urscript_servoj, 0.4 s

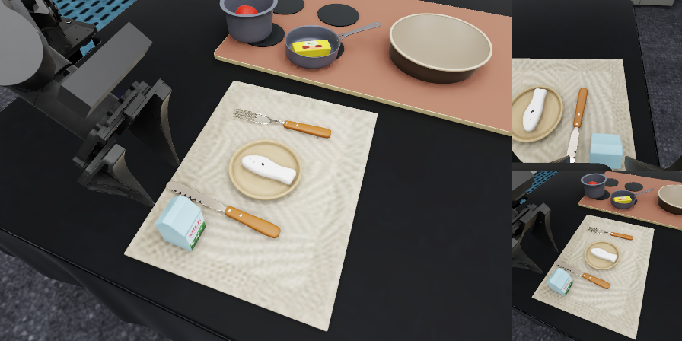R joints -35 135 128 -40 -28 -27, 517 -285 123, 76 4 -65, 5 -100 0, 62. Camera 731 -447 468, -25 52 -82, 92 40 -2
servoj([-0.6085, 2.3545, 2.2322, -0.6991, -0.4849, -0.4690])
rq_move(43)

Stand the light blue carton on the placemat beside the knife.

servoj([-0.6090, 2.3621, 2.2441, -0.7118, -0.4884, -0.4746])
rq_move(42)
